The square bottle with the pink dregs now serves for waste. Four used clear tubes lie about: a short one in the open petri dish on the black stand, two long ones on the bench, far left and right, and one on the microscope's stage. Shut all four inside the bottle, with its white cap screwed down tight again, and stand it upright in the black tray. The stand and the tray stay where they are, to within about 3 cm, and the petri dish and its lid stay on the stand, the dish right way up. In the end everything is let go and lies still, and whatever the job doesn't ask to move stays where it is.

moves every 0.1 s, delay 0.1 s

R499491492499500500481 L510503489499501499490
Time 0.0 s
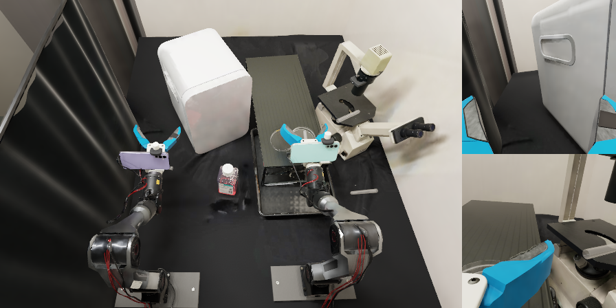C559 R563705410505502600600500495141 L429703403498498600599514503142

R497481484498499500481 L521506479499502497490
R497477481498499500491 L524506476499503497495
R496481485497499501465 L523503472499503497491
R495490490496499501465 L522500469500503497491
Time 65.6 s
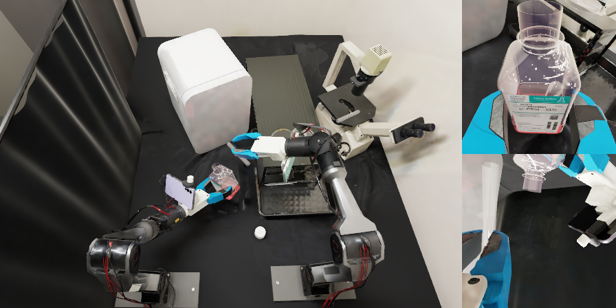C559 R497694375420554527467500405010 L489740360569534564572463441080

L512476502501501490490
L509480501503501494490
L508482501504502495490
L506482501504501495490
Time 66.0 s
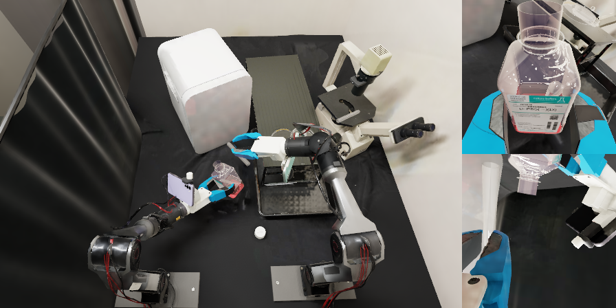C559 R497694375420554527467500405010 L491738361572532562569456443080

L505482502504501495490
L504484502503501496490
L502488502502500497490
L501493502
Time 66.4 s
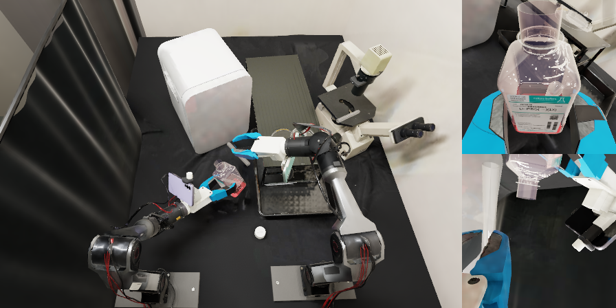C559 R497694375420554527467500405010 L493735361573528562567455441080

L500496501
L499497501
L500497501
L500498500
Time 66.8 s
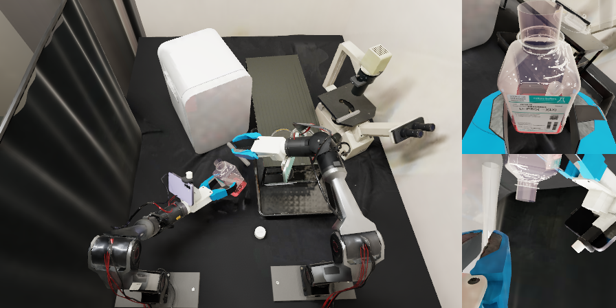C559 R497694375420554527467500405010 L493734361574527562567454441080

hold
hold
hold
R486493501504499501500
R473486502509497502500
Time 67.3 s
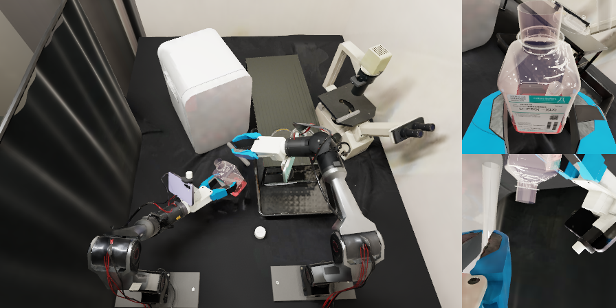C559 R497694375420554528467500405010 L493734361574527562566455441080

R466482503512497503500
R462478505511498506500
R463478506508500508500
R466481506506501509500
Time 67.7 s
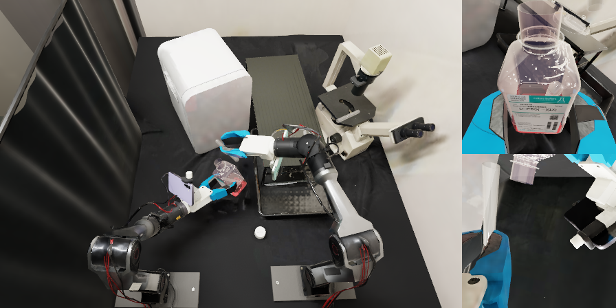C559 R486688375418548531471510405010 L493734361574527562566455441080

R476488505503501507500
R480498504500501506500
R482505503497501505500
R483507503496501505500
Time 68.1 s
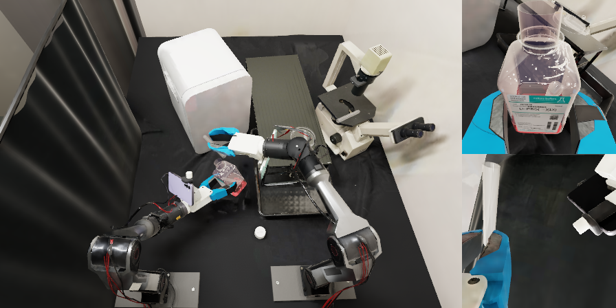C559 R477684376415540533469512406010 L493734361574527562566455441080

R485507503496501504500
R488505502497501503500
R494506501498500502500
R498508501
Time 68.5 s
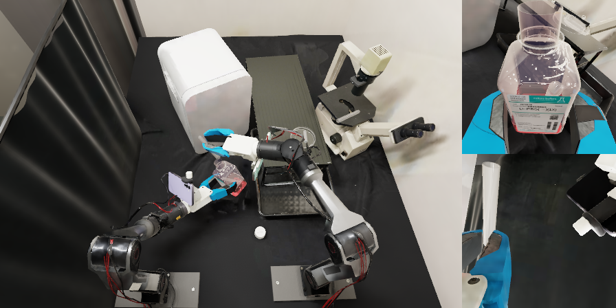C559 R473686377413538532468508406010 L493734361574527562566455441080

R500509500
R501510500499501501500
R501507501
R501503502
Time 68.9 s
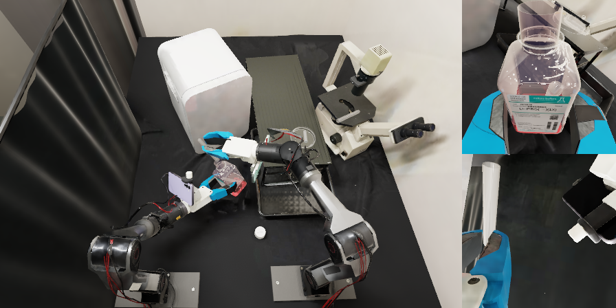C559 R473690376413538532468507405010 L493734361574527562566455441080

hold
R500497500
R500498500
hold
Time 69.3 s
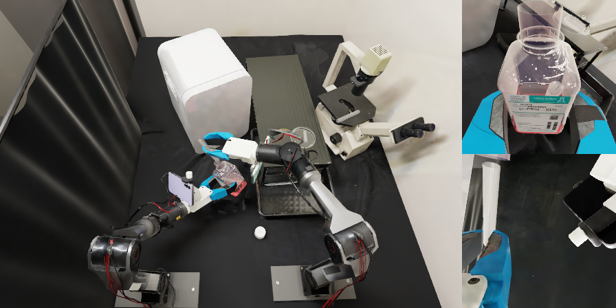C559 R473690376413538532468506406010 L493734361574527562566455441080

hold
hold
R502502499
R504506499
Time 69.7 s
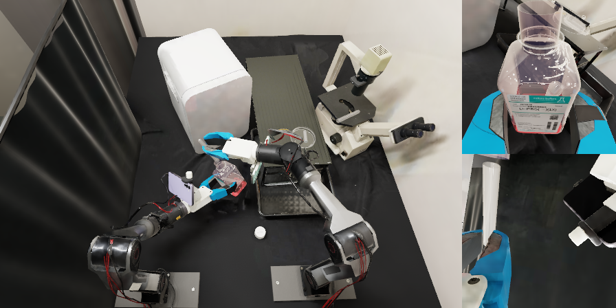C559 R473690376413538532468506406010 L493734361574527562566455441080

R508514497
R512519496
R513522496
R512520496
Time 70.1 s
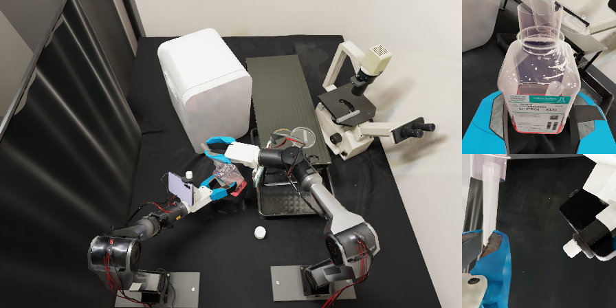C559 R475696375413538532468505405010 L493734361574527562566455441080

R510516497
R508513498
R508516498 L499498502
R508518497 L499498503
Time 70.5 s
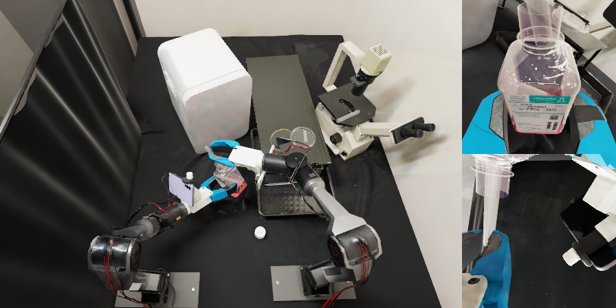C559 R478699374413536533467506406010 L494734360574527561566455440080

R506513497 L499499502
R505508497 L500499502
R504506497
R503506497
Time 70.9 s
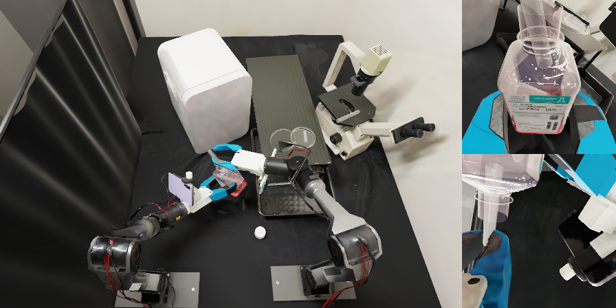C559 R480704374414538534466507406010 L493734361574527562566454441080

R503507496
R502505496
R502503497
R501501497
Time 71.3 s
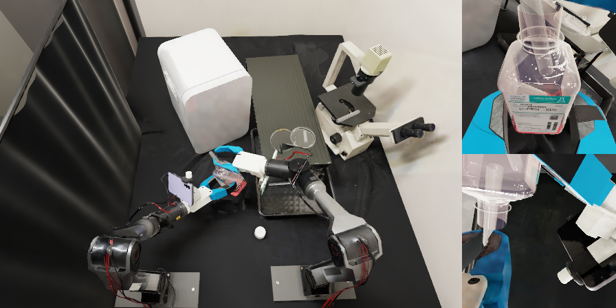C559 R481706373414537534466507406010 L493734361573527562567454441080

R501501497
R500501497
R500500498
R500500498
R500500498
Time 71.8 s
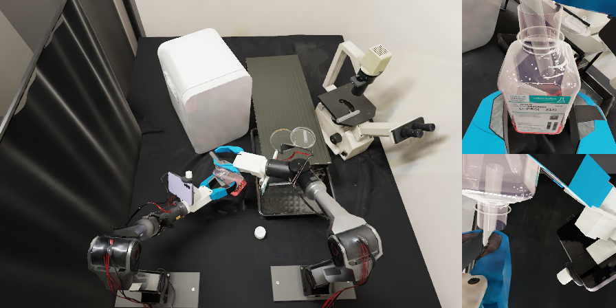C559 R481706373414537534466507406010 L493734361573527562567454441080

R499500498
R499500498
R499500498
hold
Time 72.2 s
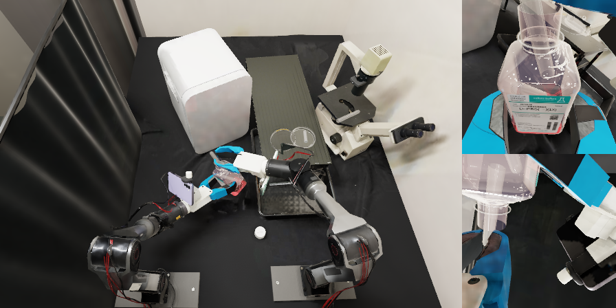C559 R481706373413537533467506406009 L493734361573527562567455441080

hold
hold
hold
R500500500500499500525
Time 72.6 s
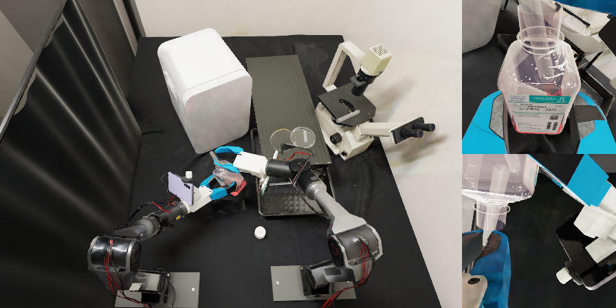C559 R481706373413537533467506406008 L493734361573527562567455441080

R500500500500499500525
R500500500500500500513
hold
hold
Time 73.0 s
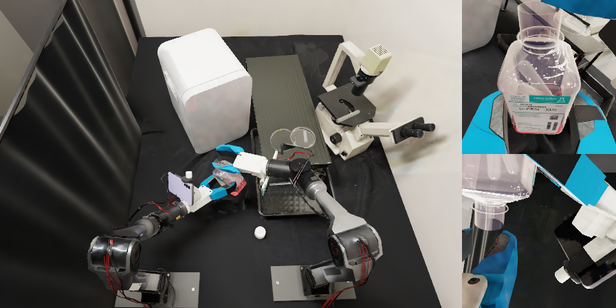C559 R481706372413537532468506406032 L493734361573527562567455441080

hold
hold
R509488501501500499500
R518476500502500497500
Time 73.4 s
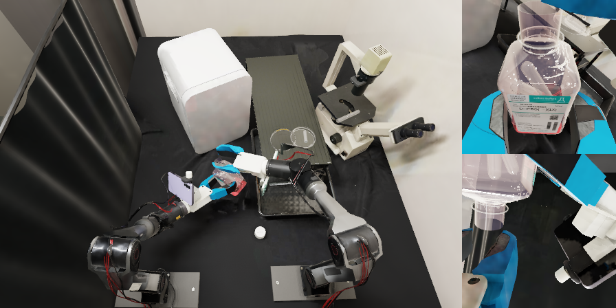C559 R481706372413537532468506406032 L493734361573527562567455441080

R517476500
R524481502504499495500
R531489506505499491500
R539493510507499488500
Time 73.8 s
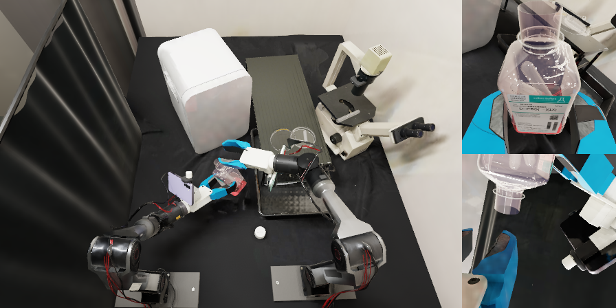C559 R488700374415540533468511406032 L493734361573527562567455441080

R542495511508500485500
R543497510507500484500
R538499508506500485500
R539501508506500484500
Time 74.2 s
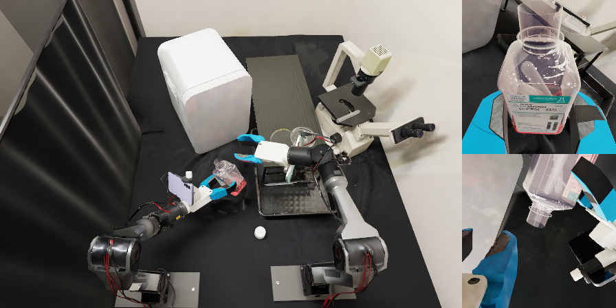C559 R502699378422551537471524407032 L493734361573527562567455441080

R541502508506501483500
R536501507505501485500
R537501508505502485500
R540501510505502483500
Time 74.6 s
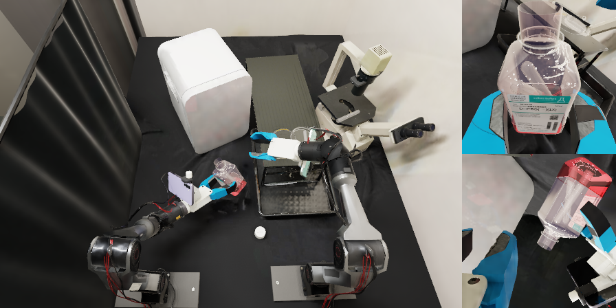C559 R514700380432562539477533409032 L493734361573527562567455441080

R534500509504502485500
R536500510504502485500 L499501501505502505490
R539502512504502483500 L498502502509505509490
R534503510504501486500 L499502503510506510490
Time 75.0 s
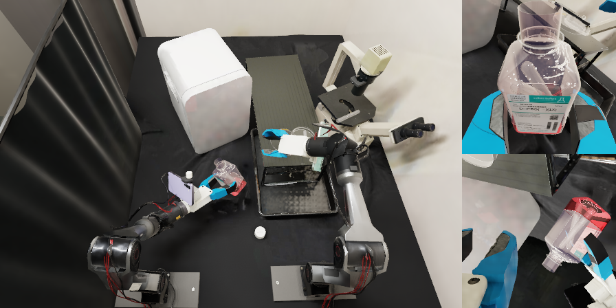C559 R526700383445571544484542411032 L493734361574527562567457439080

R537503513504501484500 L499502504512507511490
R540504514504501482500 L499501504514507512490
R534503513503501485500 L498501504512506511490
R536502514503501484500 L499501504513507512490
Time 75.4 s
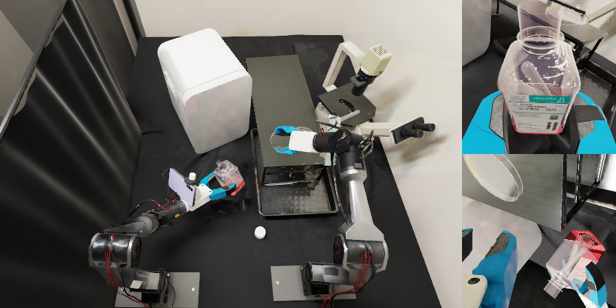C559 R538700387458577548491549413032 L493734362575528560566472430080

R538502516503501482500 L498502505514508513490
R533502514503501485500 L498503504512507511490
R535501515503500483500 L498503504512507512490
R537500517503500481500 L498503505514508513490
